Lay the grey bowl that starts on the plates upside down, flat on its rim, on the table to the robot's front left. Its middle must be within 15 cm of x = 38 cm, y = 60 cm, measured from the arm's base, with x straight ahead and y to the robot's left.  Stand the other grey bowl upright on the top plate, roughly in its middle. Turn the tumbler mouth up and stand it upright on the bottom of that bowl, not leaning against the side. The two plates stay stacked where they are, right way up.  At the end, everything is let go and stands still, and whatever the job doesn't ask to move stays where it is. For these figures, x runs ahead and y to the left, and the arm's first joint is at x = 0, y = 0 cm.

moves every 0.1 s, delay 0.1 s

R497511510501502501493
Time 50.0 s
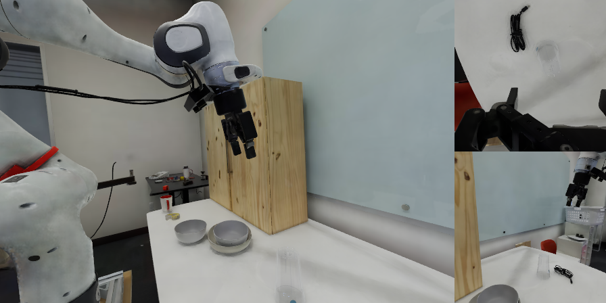C502 R511511366522597511470496595087e381447325

R495521521502504502493
R493530531503507502495
R494526529503506502500
R494527531503507502494
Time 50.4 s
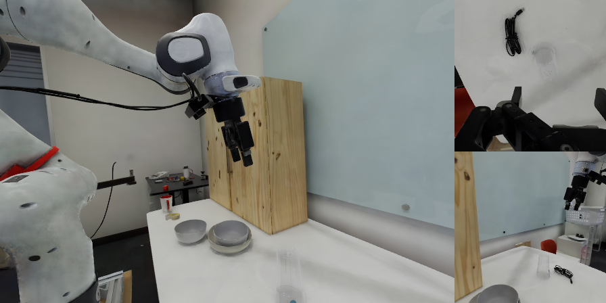C502 R509517370521597511473495596080e381446326

R494528532504508502494
R493531535505509502495
R494525528504507502500
R494526529504507502494
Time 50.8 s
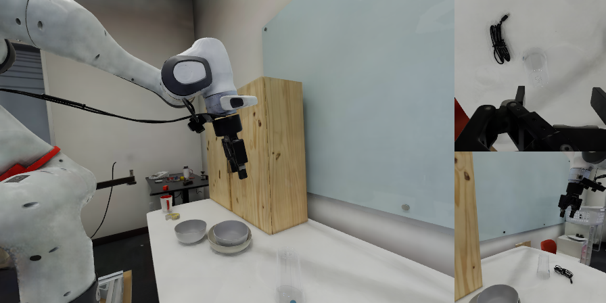C502 R507525378519597512479492597073e384445328

R494527531504508502494
R493531535505509502495
R494526529504507502500
R493527529504507502493
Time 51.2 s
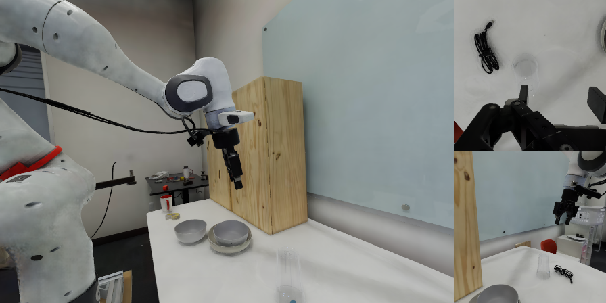C502 R505533386518597514485488598067e387444329

R494528531504508502493
R493531535504509503494
R494525529503507502500
R494527529503507503494
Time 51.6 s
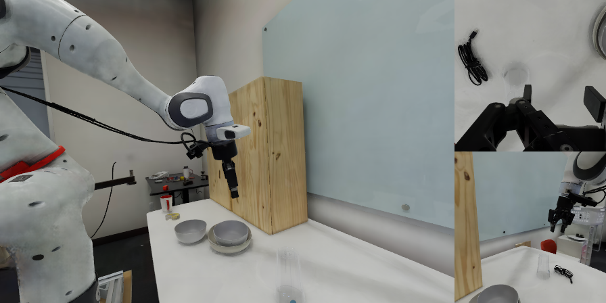C502 R503542395516597516491485599060e392442332

R494528531504508503493
R492532535505509503495
R494526529504508502500
R493527529504508502494
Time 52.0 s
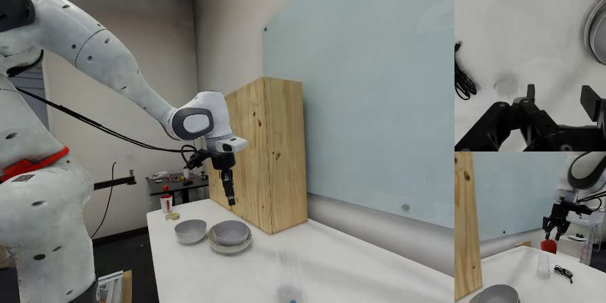C502 R501550403515597518498482598054e398441335

R493528531504508503494
R492532535504509503495
R493526528503507503500
R493528530503507503493
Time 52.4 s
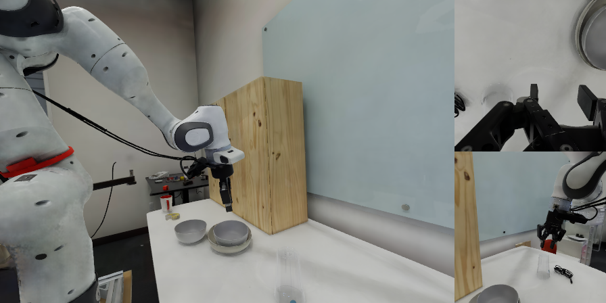C502 R499558411514597519504480598048e404440340

R494529531504508503493
R494531536505509503495
R495525530504508503500
R495527532504508503494
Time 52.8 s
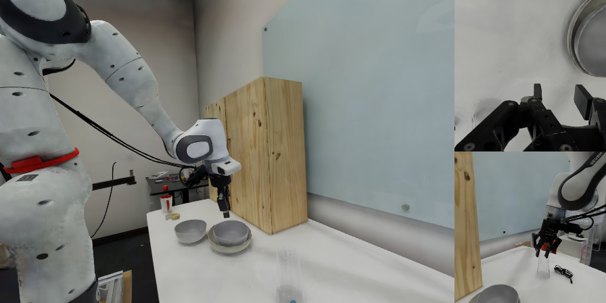C502 R497567418513597521511477597041e412439345

R495528535504508504494
R495531539505509504495
R496525533504508504500
R496527534504508504494
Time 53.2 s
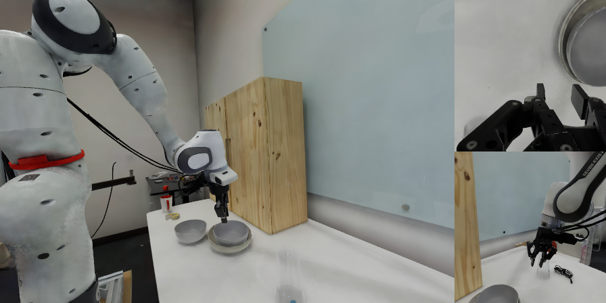C502 R494575426512597523517475595034e420440351

R496529535504509504494
R496531537504509504495
R496527532504507503500
R498526528504507503500
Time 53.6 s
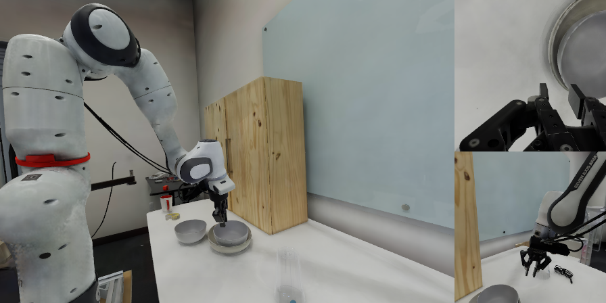C502 R492582433511596525524473593028e428443356

R499523523504508503500
R500521520503508503500
R500518518503507503500
R500515517503506502500
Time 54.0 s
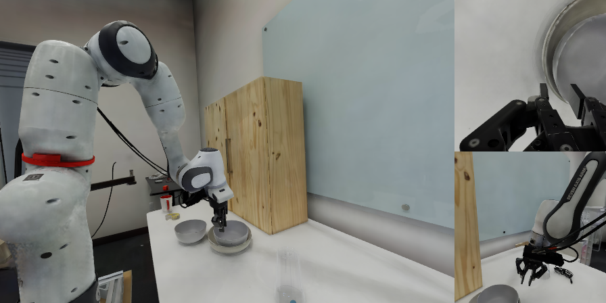C502 R491590439510596527530471591028e436446362

R500512514503506502500
R500510513503505502500
R499509512503505502500
R500508512503505502500
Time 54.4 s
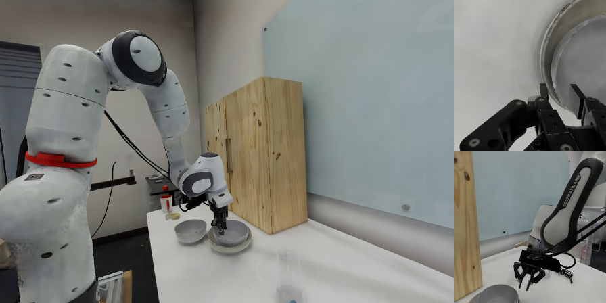C502 R491594441509595528534470589028e440449365

R500508512502505502500
R501506510502504502500
R501503508502504501500
R501501507502503501500
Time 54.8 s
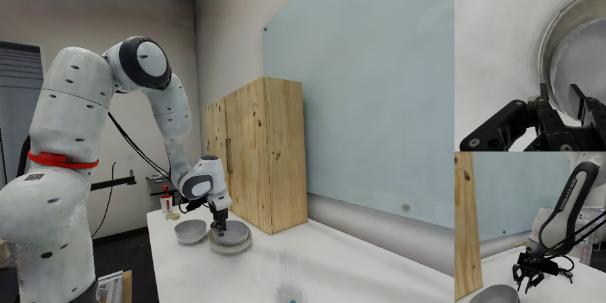C502 R490597443509595529536470588028e442450367

R501499506501503501500
R501499506
R501499506
R500499505
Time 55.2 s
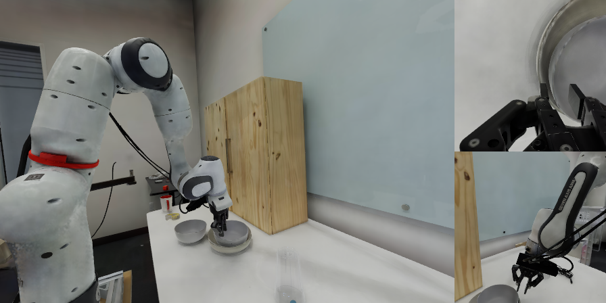C502 R491597443509595530537469588028e443450367

R499500503
hold
hold
hold
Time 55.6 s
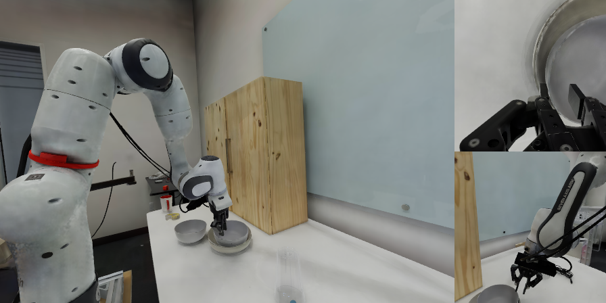C502 R491597445509595530539469587028e443451368

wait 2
R501513502501500499500
R502525505
R504537508502500499500
R505544511503499499500
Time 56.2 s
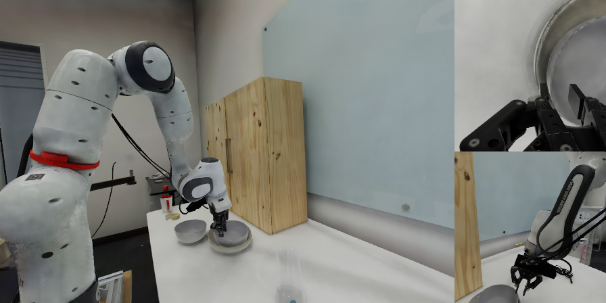C502 R490598445509595530539469587028e444451368

R506541512503499499500
R506536512503498499500
R506522510502498498472
R505511508502498498472
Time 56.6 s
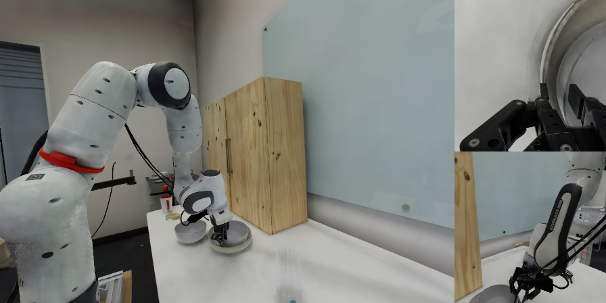C502 R491610447509595531541468585028e453459375

R505502506502497498475
R503502504501497499485
R502502503501497499494
R501503500
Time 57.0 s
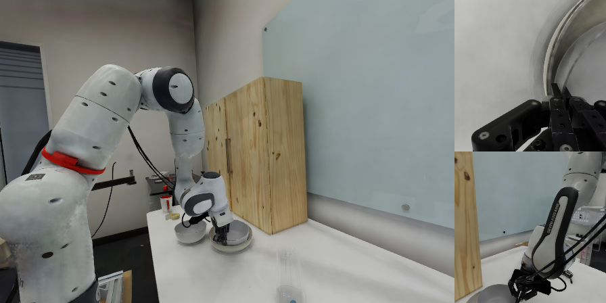C502 R492612448510594532541467585004e455462376

R501503500
R501503500
R501503500
R501503500
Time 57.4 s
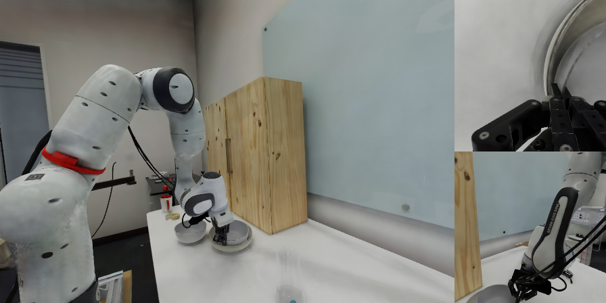C502 R492612448510594533539466586004e455462376

R501503500
R501503500
R501479500500501502497
R500455500499502505497
R497437504498504509497
R495422507497507512497
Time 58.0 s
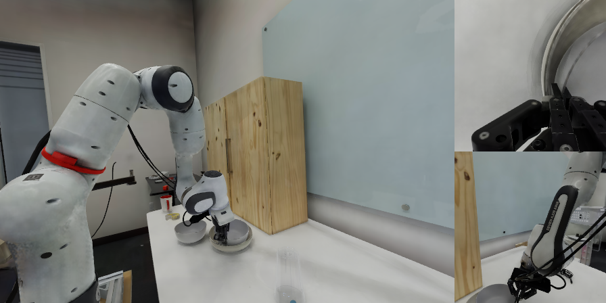C502 R492611449508594533539467586004e455461375

R487423515495510515497
R479431522494512518497
R473444529493513521497
R471454535493514523497
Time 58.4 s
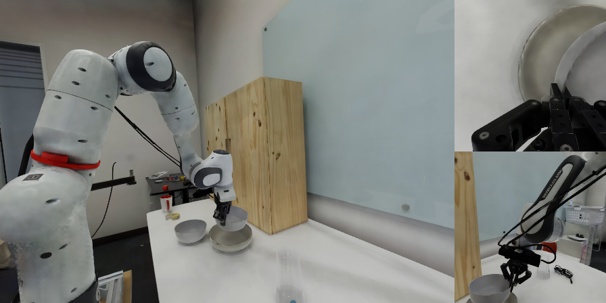C502 R490591456495596529550477583004e444451368

R472461538492515525497
R474463540492515525497
R475465543492515526497
R476466545492515526497
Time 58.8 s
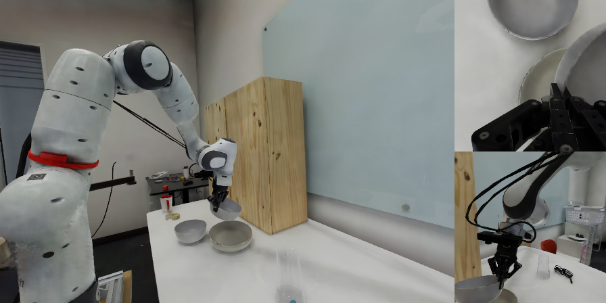C502 R481579466476594524563496577004e442451369

R476470545492515525497
R477472544492514524497
R482478535494511519497
R481479535493511520497
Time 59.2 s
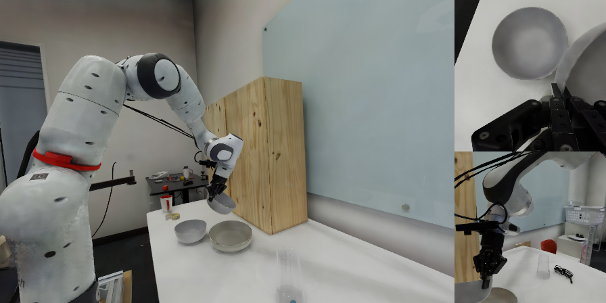C502 R475571479458588523571516568004e447455374

R479479536493511521497
R482481530494509518497
R480481535494510519497
R478480538493511521497
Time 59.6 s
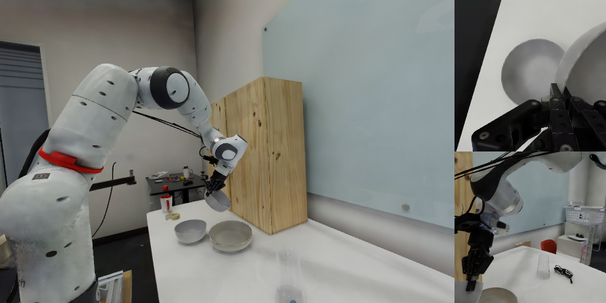C502 R470567488446581524573531560004e451461378

R480483531493509517497
R479484535493509519497
R477484538492510521497
R481485531494508518497
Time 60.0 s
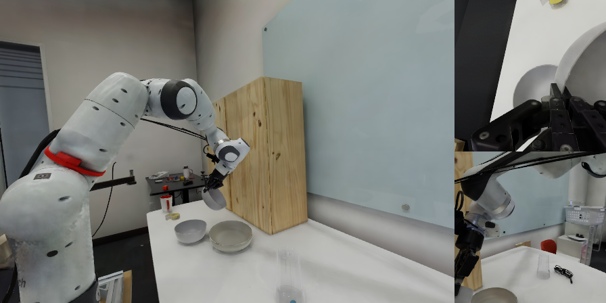C502 R465564497435572526572546552004e455467383

R480487535493509519497
R478487538493510521497
R481488531493508517497
R480490534493508519497
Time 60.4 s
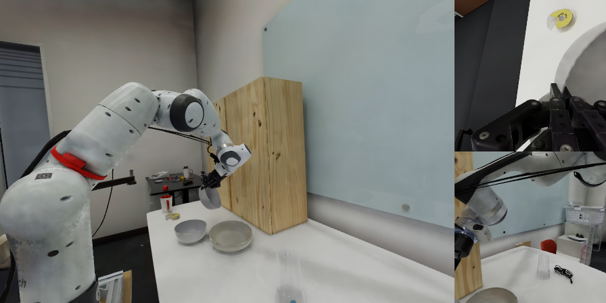C502 R460563506426561530567560543004e459474388

R478491538492509521497
R481490531494507517497
R480493535493508518497
R477494538493509521497
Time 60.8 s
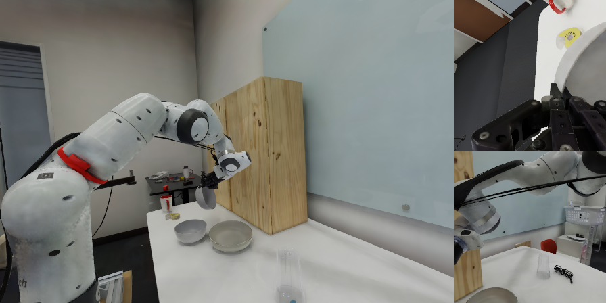C502 R456563514421551534561571536004e461481392

R481493531493507517497
R479495534493507519497
R478496538493508521497
R481494532494507517497
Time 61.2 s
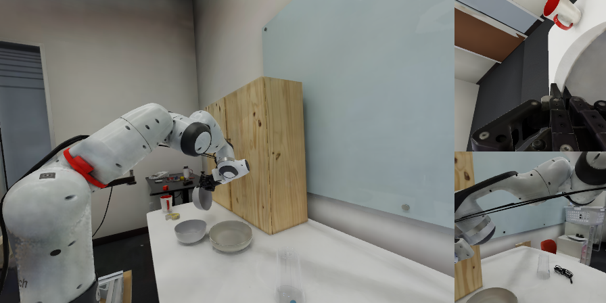C502 R450564524416537540549583526004e462490396

R480496536494507519497
R479497540493509520497
R482495535494507516497
R481500538493508518497
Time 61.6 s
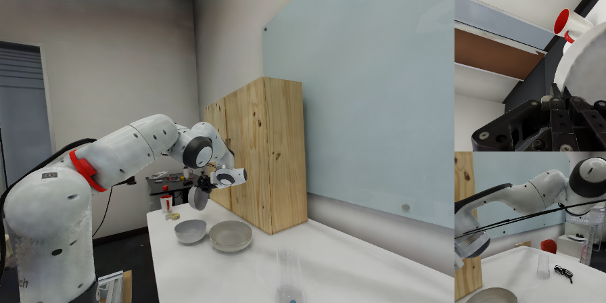C502 R446565531414525544537591520003e463498400

R480502543492510520497
R481513541492511522497
R483524535492511522497
R488525527493509517497
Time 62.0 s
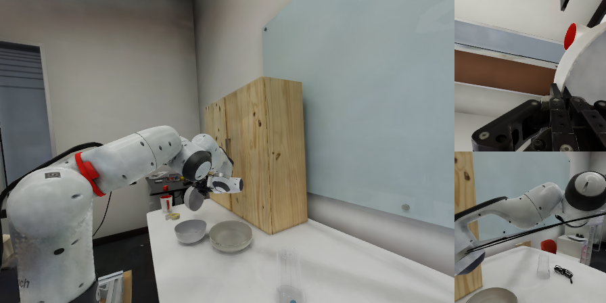C502 R440569541415510552519597512003e461509404

R493524519494507514497
R497519514495505511497
R498513512496504509497
R497509512496503508497
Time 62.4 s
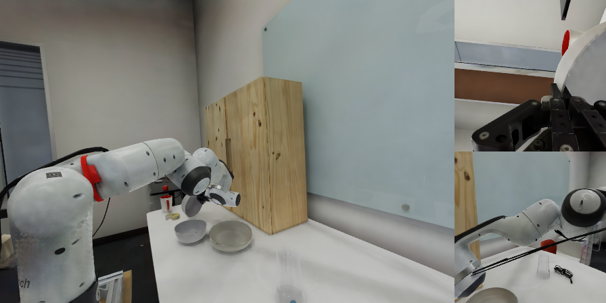C502 R439578544418501557507599508003e460519405

R495506511497503507497
R494503510497502506497
R493502510497502505497
R494502509497501504497
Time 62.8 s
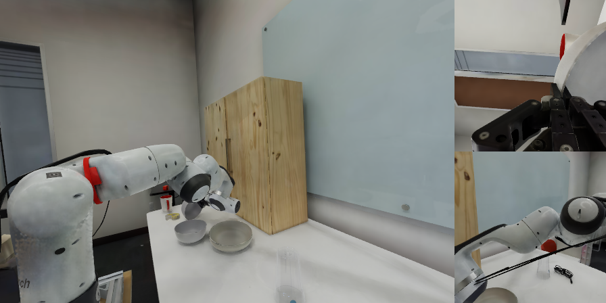C502 R440583545420497560501600506003e460525406

R494503508497501504497
R493506507496501504497
R492506506496500503497
R491506506496499502497
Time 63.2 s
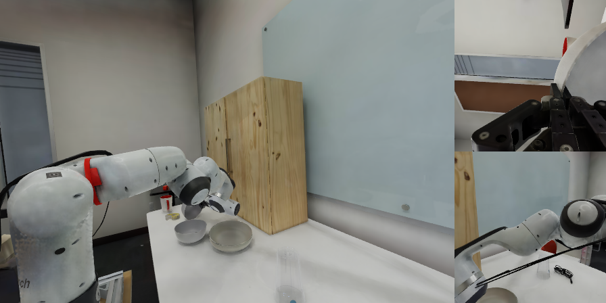C502 R440584546422494562497600506003e460527406

R491506505496499501497
R490506504496499500497
R490506504496499500497
R490506504496498500497
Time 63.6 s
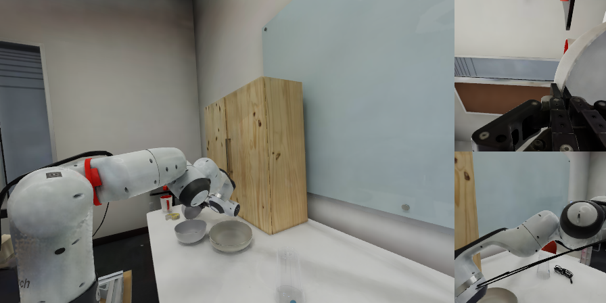C502 R440584546422493563496600506003e460528406

R490506504497498500497
R490505503497498499497
R491505502497499499497e493499505
R494505501498499499497
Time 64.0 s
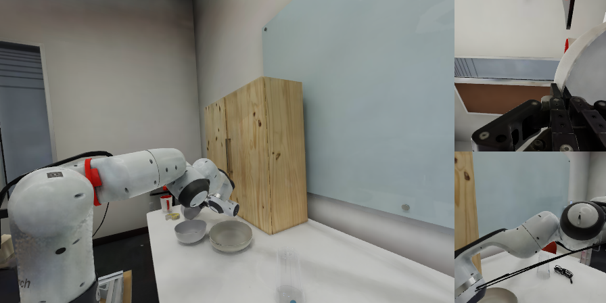C502 R439584547422492563494600505003e459528406

R498505500
R500505499498499498497
R500505498498499498497
R500505498
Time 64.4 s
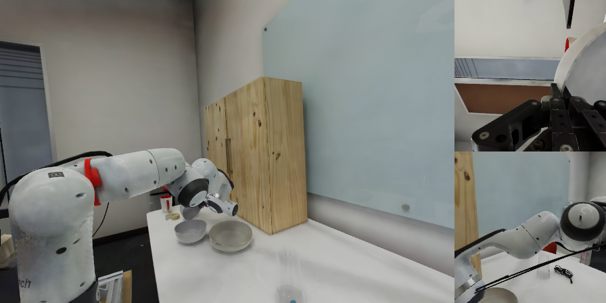C502 R438584548422492562494600505003e458528407

R506509493498499498497
R512512488498499498497
R518515483497499497514
R524518478497499496500
R528521474496499494500
R526519471496498494493
